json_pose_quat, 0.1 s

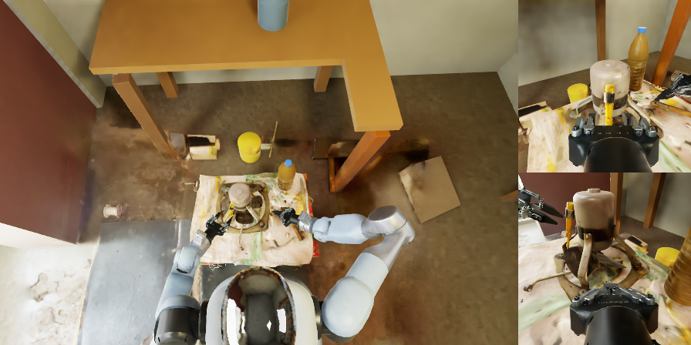R 444 -78 87, 45 70 -56, 84 -54 0, 0. L 418 141 165, 73 -48 -50, -55 -84 0, 51. Camera 52 -8 1503, 39 -1 -92, -4 -100 -1
{"right": {"position": [0.444, -0.078, 0.087], "rotation": [0.225, -0.776, -0.423, -0.410], "gripper": 0.000}, "left": {"position": [0.418, 0.141, 0.165], "rotation": [0.144, 0.829, -0.247, 0.480], "gripper": 0.051}}

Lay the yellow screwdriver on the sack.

{"right": {"rotation": [0.226, -0.776, -0.423, -0.409]}, "left": {"position": [0.429, 0.135, 0.157], "rotation": [0.142, 0.829, -0.248, 0.480], "gripper": 0.048}}
